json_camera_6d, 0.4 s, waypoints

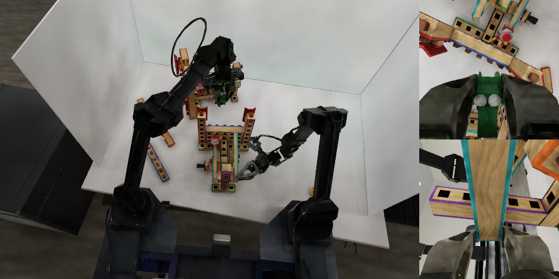R 106 140 922, -88 43 -19, -2 38 92, 31. L 47 -145 918, 3 67 75, -91 33 -26, 26. Camera 996, 1 -50 -87
{"right": {"position": [0.106, 0.140, 0.922], "rotation": [-0.472, -0.818, 0.328, -0.018, 0.381, 0.925], "gripper": 0.031}, "left": {"position": [0.047, -0.145, 0.918], "rotation": [0.415, 0.671, -0.614, -0.909, 0.327, -0.256], "gripper": 0.026}}

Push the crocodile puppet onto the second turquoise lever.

{"right": {"position": [0.106, 0.140, 0.922], "rotation": [-0.472, -0.818, 0.328, -0.018, 0.381, 0.924], "gripper": 0.000}, "left": {"position": [0.072, -0.142, 0.922], "rotation": [0.400, 0.699, -0.593, -0.916, 0.319, -0.243], "gripper": 0.000}}
